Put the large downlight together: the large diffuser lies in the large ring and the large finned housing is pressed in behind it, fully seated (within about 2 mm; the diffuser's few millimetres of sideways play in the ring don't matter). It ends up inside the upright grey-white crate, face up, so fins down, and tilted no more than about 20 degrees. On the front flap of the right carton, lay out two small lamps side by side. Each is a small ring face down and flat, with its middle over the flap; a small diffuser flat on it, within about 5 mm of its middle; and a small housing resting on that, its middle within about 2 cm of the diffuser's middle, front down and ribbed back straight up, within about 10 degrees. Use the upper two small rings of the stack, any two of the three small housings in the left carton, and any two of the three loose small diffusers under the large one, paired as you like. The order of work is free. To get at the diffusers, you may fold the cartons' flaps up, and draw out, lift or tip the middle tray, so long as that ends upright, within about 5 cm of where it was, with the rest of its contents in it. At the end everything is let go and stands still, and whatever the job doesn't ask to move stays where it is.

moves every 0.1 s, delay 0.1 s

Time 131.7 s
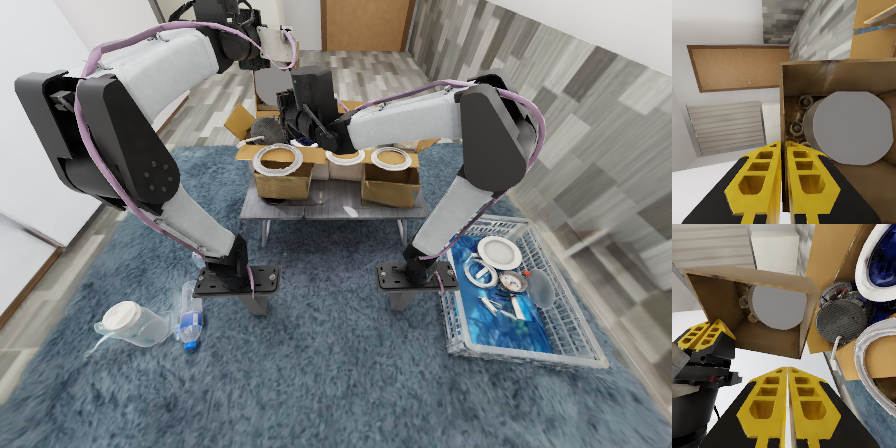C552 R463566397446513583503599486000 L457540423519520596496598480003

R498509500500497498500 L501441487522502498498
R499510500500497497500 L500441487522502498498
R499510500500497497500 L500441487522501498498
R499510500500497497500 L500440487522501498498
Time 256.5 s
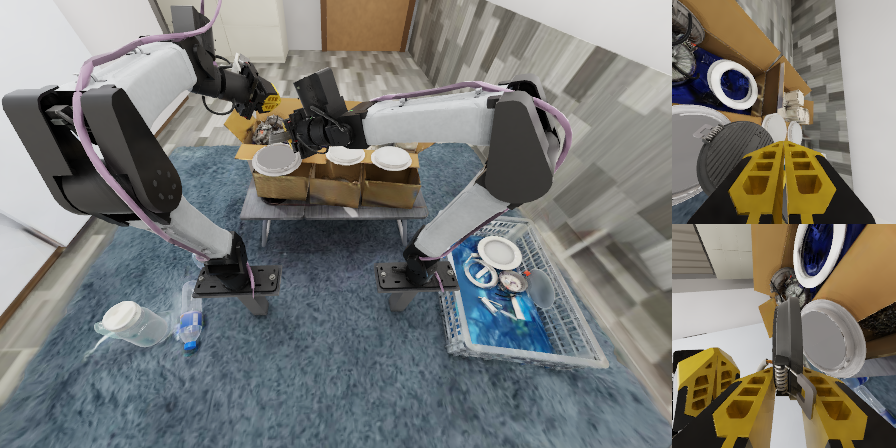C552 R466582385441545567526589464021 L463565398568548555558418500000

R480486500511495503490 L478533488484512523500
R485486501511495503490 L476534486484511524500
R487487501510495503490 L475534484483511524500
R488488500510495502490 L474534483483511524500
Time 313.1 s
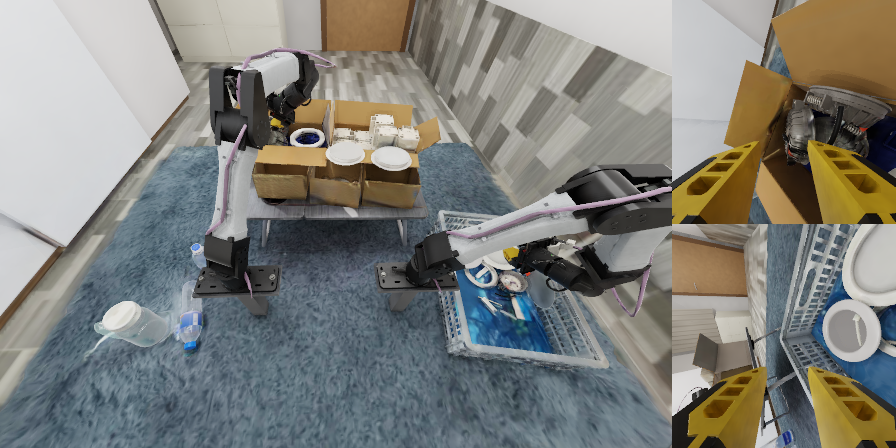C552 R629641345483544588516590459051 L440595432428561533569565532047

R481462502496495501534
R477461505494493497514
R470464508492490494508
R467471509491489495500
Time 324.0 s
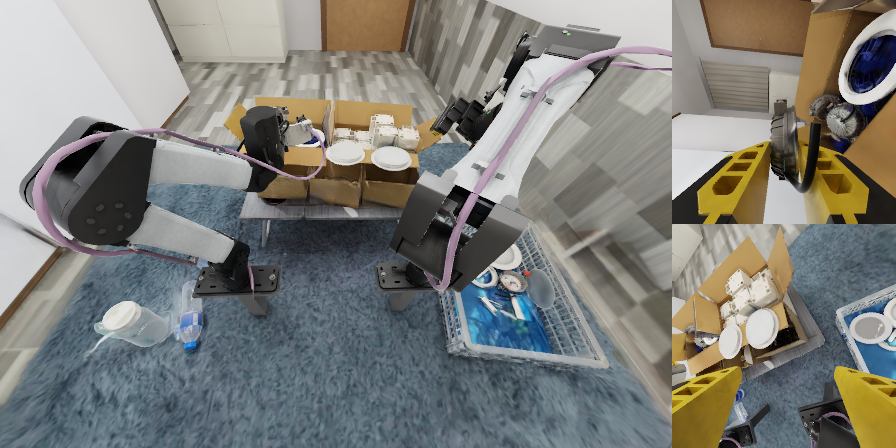C552 R562572359491577563583541462094 L458578402491501600511599500026

R482497511500512503500 L516466486515515501490
R485495513500515502500 L516465486515515501490
R484492515501517501500 L515465485515515501490
R474488517503514501500 L515466482516517503490
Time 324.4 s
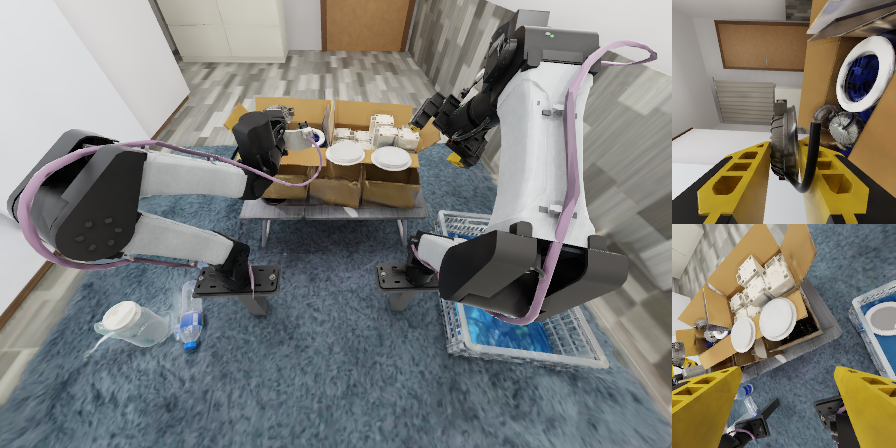C552 R550571360487578561581543461094 L461576399504496600505600504026

R484487517505515501500 L513468484515514501490
R487486520505518501500 L514468485515515502490
R483486522505518501500 L516469486515516502490
R471483522505515501500 L515469484515517503490
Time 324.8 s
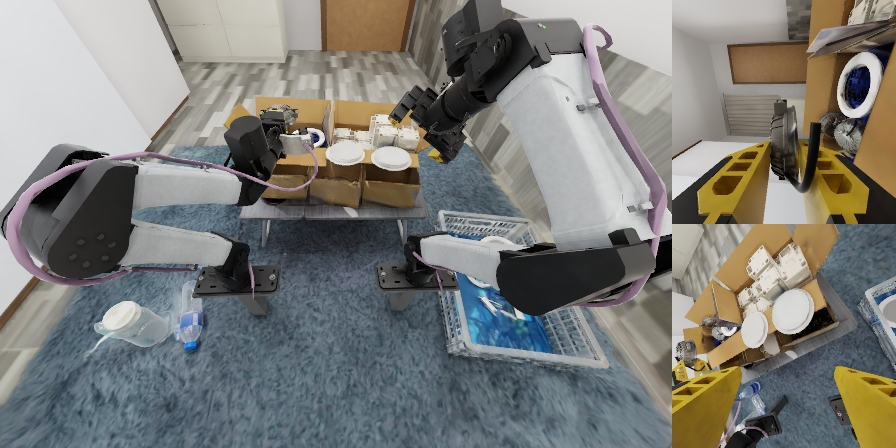C552 R539569362487578561580545459094 L464575396516492598501600508026

R480487520505514501500 L514469485515515502490
R482487519505516501500 L514469486515515502490
R480487518506516501500 L515471488516516503490
R469484518506513501500 L514473488516517504490
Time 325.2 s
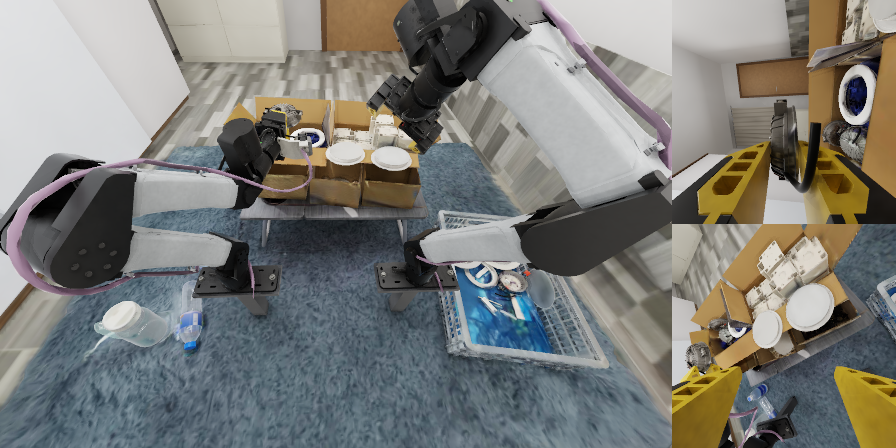C552 R528566366489579561577545455094 L466575394528489595497599512026

R478487515506511501500 L513473489515515503490
R479489516505512501500 L515474489515516503490
R476488514505511501500 L516474489515517504490
R467484516505510501500 L516476488516518505490
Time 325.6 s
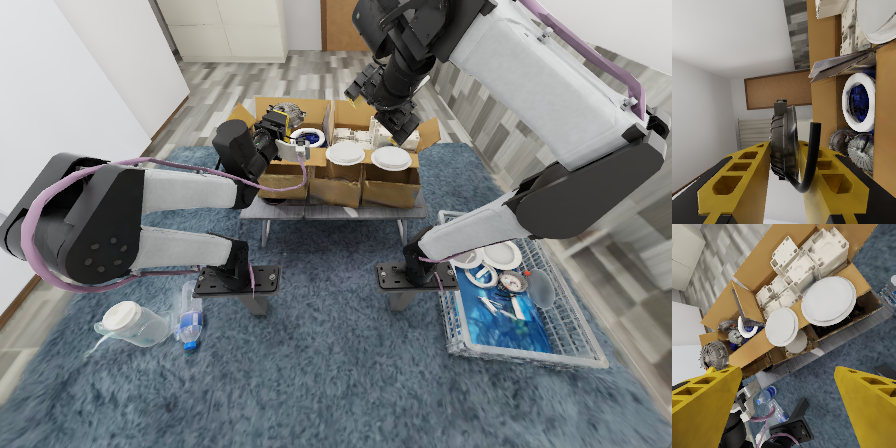C552 R518563369491578562574547452094 L468574393539487591493598517026

R475489514505509500500 L514475488515515503490
R476493515504510499500 L516475487515516504490
R475494514504509499500 L516475487516517505490
R466491517505508500500 L515476487516518506490
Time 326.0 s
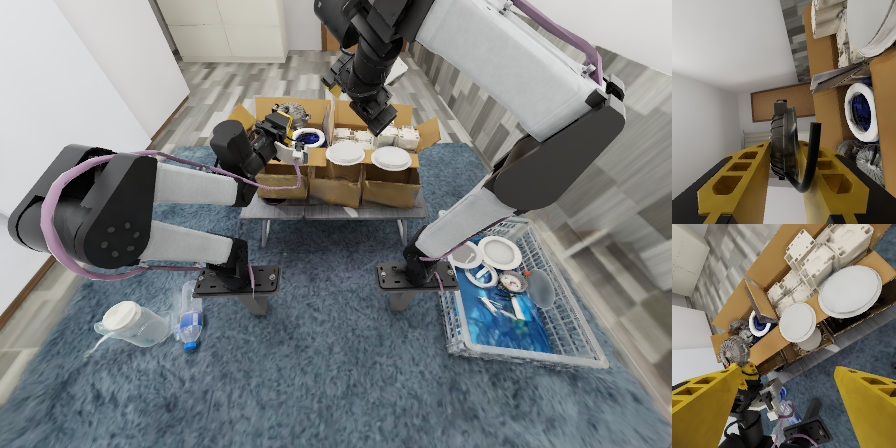C552 R506559372491577563571549450094 L470575393551485585491597522026

R476496514504507499500 L513475488515515504490
R477501515503507498500 L515473487516517505490
R479503516503506497500 L515472487518518506490
R477503517504505497500 L514473488518518506490
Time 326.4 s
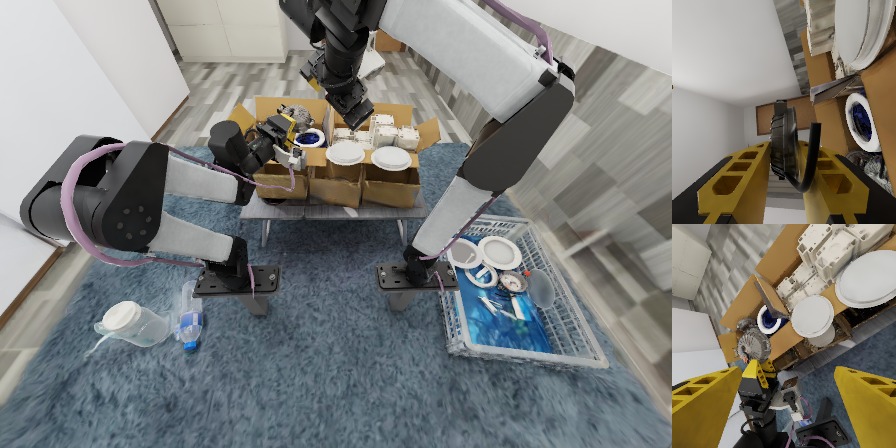C552 R496558375492577564569550448094 L472576391562486577488596527026

R479507516503504497500 L516471488519519507490
R484507514503504497500 L517469487520520507490
R486505514504504498500 L516469487520519507490
R488504513504504498500 L515473487519519508490
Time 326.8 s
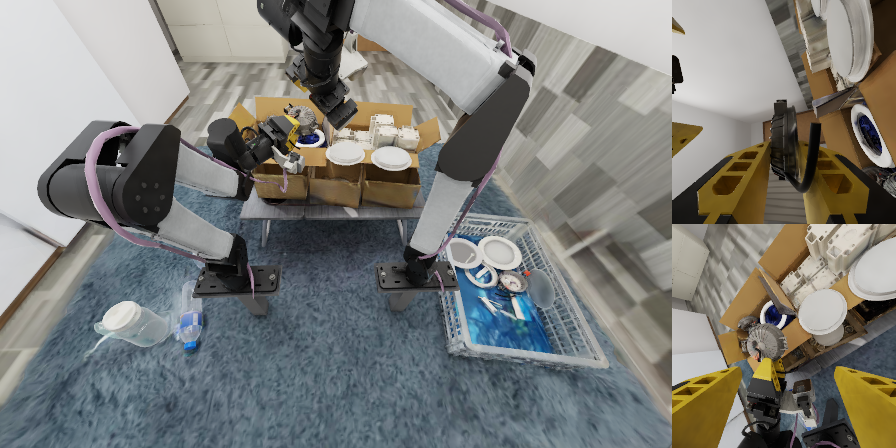C552 R489560379494577563569549447094 L475577390574485565487593535026

R489504512504503498500 L514475487518518508490
R489503512504503498500 L513477488517518508490
R492501510505503498500 L510479490515514506490
R492501510505503498500 L510481490514514506490
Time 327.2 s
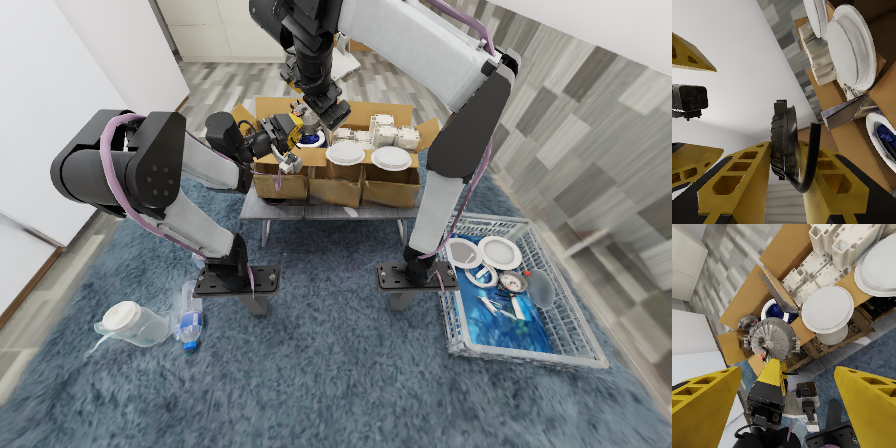C552 R487561380495578563569548446094 L478575389584486552487589544026

R492502510504503498500 L511483490515515507490
R492502511504503498500 L510483492514514507490
R493503510504503498500 L508483493513512506490
R496504508504502498500 L506484493511509504490
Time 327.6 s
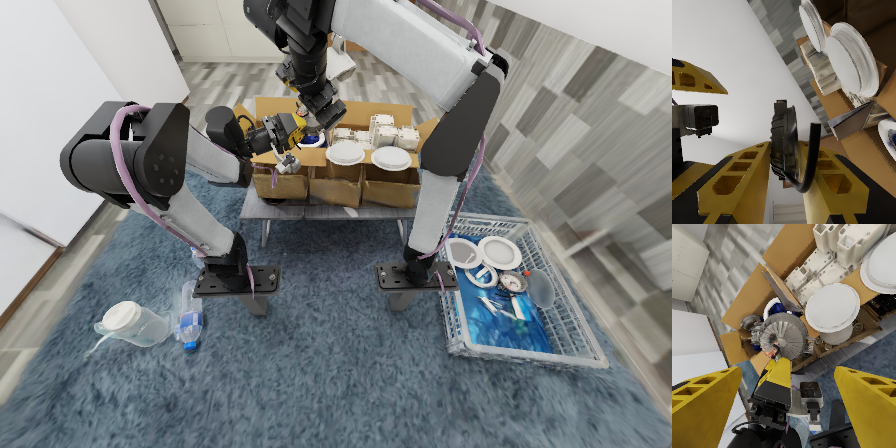C552 R484561381495577563569549446094 L480575387590488541488585551026

R497502508504502498500 L505486495509506502490
R497502507504502498500 L503487496507504501490
R498503507504502498500 L502486497507503501490
R498502507504502498500 L502484498507502500490
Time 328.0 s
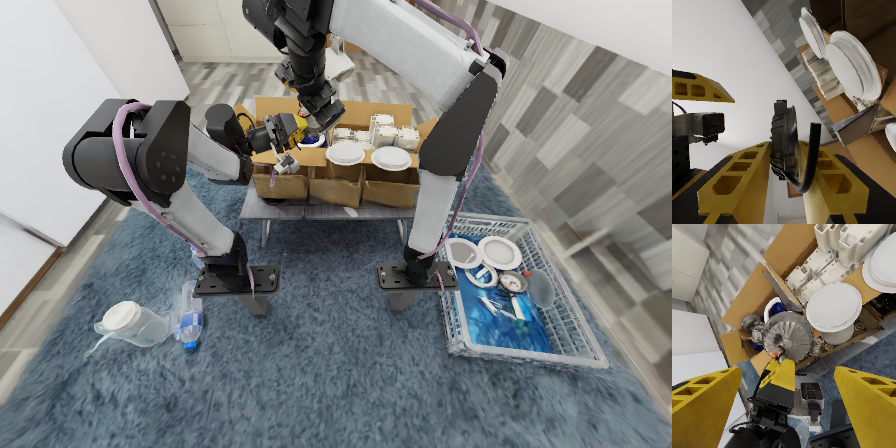C552 R484561382494577563568549446094 L481575386593489536489584554026

R498503507504502497500 L502484498507502500490
R499503506504502497500 L502484499507502500490
R499503506504502497500 L502484499507502500490
R499503506504502497500 L502484499507502500490
R499503507504503497500 L502484499507502500490
R499503507504503497500 L502484499507501500490
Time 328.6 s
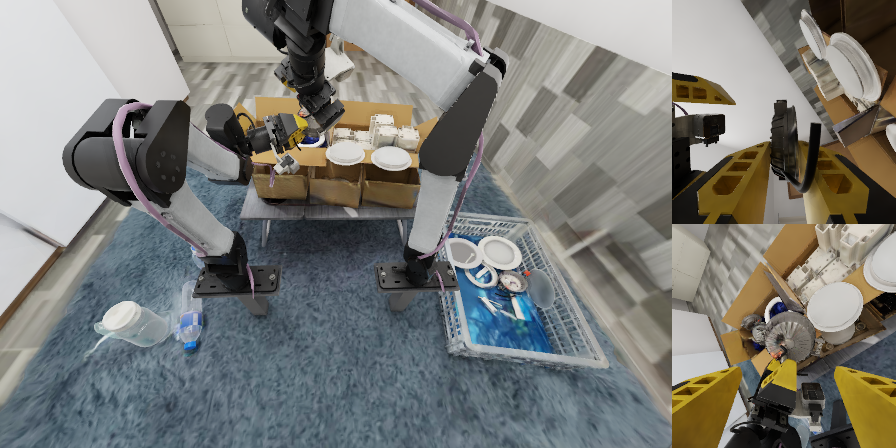C552 R484561382494577564568550446094 L481574386593489535489583555026

R499504506503502497500 L501486499506501500490
R499504505502502498500 L501492498504501500490
R498505505502502498500 L501493497503501500490
R499505505502502498500 L501493498503501500490
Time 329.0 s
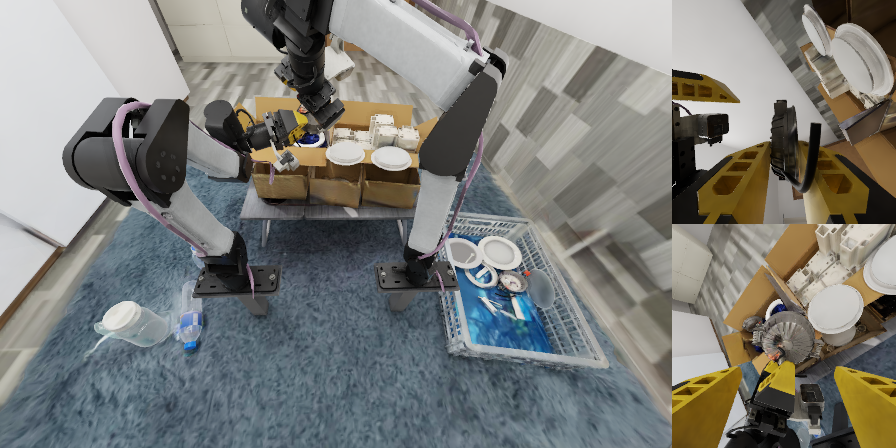C552 R484561382495576565568550447094 L481572386593488535489581557026

R499505505502502498500 L501494498
R499505505502502497500 L501494498
R499505505501502497500 L501494498
R499505504501502497500 L501494499
R499505504501502498500 L500494499
